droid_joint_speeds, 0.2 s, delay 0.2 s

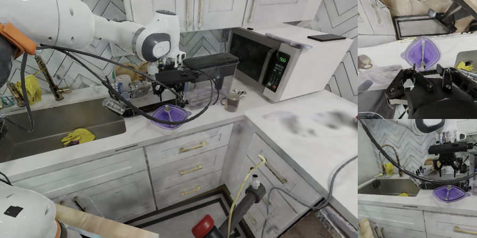R joints 3 7 -26 -106 10 117 -55, 576 -216 164, 10 5 -99, -45 89 0, 70. Camera -42 -430 588, 74 20 -64, 26 -97 -1

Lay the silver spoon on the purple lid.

[0.03, 0.01, -0.03, 0.01, 0.01, 0.00, -0.01, 0.21]
